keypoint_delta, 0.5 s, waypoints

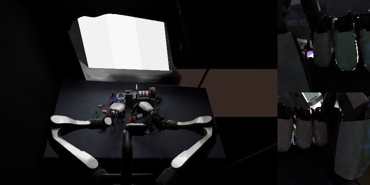R -26 1047 536, -96 21 -17, 19 6 -98, 7, tips 30 88 67, 32 55 71, 19 75 5, 35 73 -7, 50 72 -24. L -91 1114 546, 73 68 -2, 1 2 100, 17, tips 39 -98 65, 37 -55 68, 19 -76 8, 34 -74 -5, 46 -74 -24. Camera 1137, 1 82 57, 100 -2 0

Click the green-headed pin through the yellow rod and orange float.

R503505499502504493499502507i500499500 L513497473496497520504498554t500500500m500500500
